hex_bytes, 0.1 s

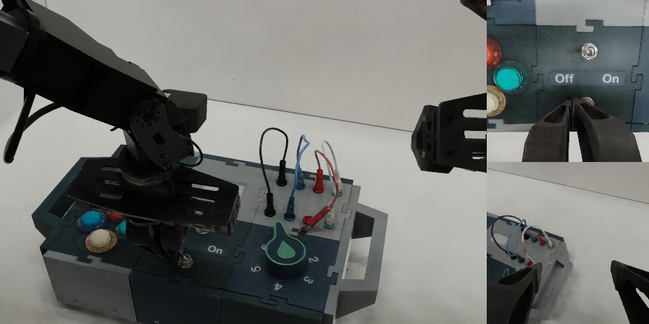R 193 302 415, -17 59 79, 99 11 13, 67. L -76 435 414, 4 98 19, 97 1 -25, 0. Camera 545, 0 62 79, 100 0 0

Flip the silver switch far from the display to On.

80080080080080080000080383B7FA800800800FFF
